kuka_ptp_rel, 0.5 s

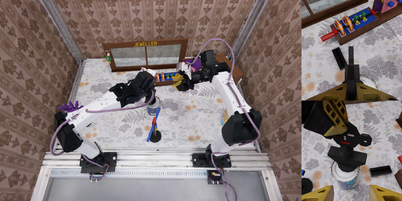R joints 9 90 88 -60 -56 -58, 317 -108 284, 10 86 -49, 99 -12 -1, 33. L joints -54 87 82 -39 -21 -18, 314 20 258, 70 -28 -66, -39 -92 -1, 6. Camera -172 -22 947, 50 4 -86, 2 -100 -4

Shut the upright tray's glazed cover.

R: GRIP(33.8)
L: PTP_REL {A1 7.82, A2 -1.15, A3 -1.14, A4 1.17, A5 19.38, A6 16.57}
L: GRIP(0.0)
